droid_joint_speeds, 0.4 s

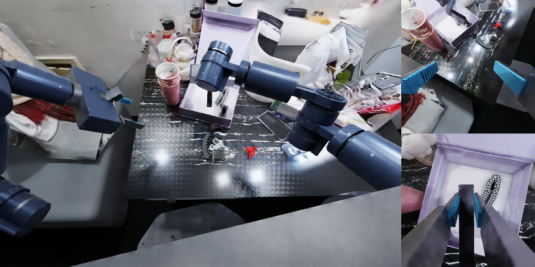R joints 158 -101 16 45 37 -77 -108, 680 -181 108, 44 -7 -90, -26 -96 -5, 19. L joints -125 -97 132 -113 -35 105 6, 500 99 248, 17 -55 -82, -95 -30 0, 91. Torso joints 567. Base. Head -12 62. Camera 152 -16 705, 47 -12 -88, -21 -98 2

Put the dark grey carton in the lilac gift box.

[-0.04, 0.00, -0.03, -0.05, -0.01, 0.08, 0.00, 0.86, 0.00, 0.00, 0.00, 0.00, 0.00, 0.00, 0.00, 0.01, 0.000, 0.000, 0.000, 0.000, 0.00, 0.00]
